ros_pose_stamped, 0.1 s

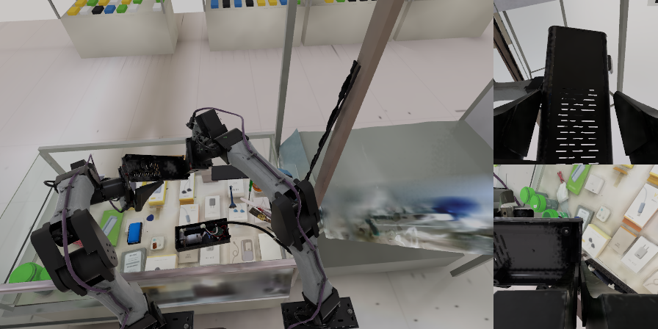R 404 139 217, 29 73 -61, 42 -67 -61, 2. L 371 223 256, 44 -86 -27, 90 41 16, 86. Camera -118 -30 861, 63 -3 -77, -8 -100 -2
right_pose: {position: {x: 0.4036, y: 0.1394, z: 0.2168}, orientation: {x: -0.887, y: -0.142, z: -0.223, w: 0.378}}
right_gripper: {position: 0.0019}
left_pose: {position: {x: 0.3709, y: 0.2233, z: 0.2562}, orientation: {x: 0.472, y: 0.643, z: -0.269, w: 0.540}}
left_gripper: {position: 0.0864}

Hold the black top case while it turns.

right_pose: {position: {x: 0.4024, y: 0.1398, z: 0.2164}, orientation: {x: -0.888, y: -0.145, z: -0.221, w: 0.377}}
right_gripper: {position: 0.0000}
left_pose: {position: {x: 0.3771, y: 0.2203, z: 0.2639}, orientation: {x: 0.482, y: 0.635, z: -0.262, w: 0.545}}
left_gripper: {position: 0.0870}
